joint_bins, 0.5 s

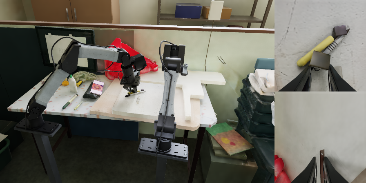R joints 1 133 111 -35 -4 74, 579 -289 66, 53 8 -84, -79 -30 -53, 14. L joints -55 133 119 -60 -12 -53, 322 -95 82, 33 -10 -94, -4 -99 9, 30. Camera -603 -332 630, 84 19 -50, 23 -97 1

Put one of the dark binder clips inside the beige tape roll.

129 108 124 127 128 128 36 158 100 85 139 143 184 52
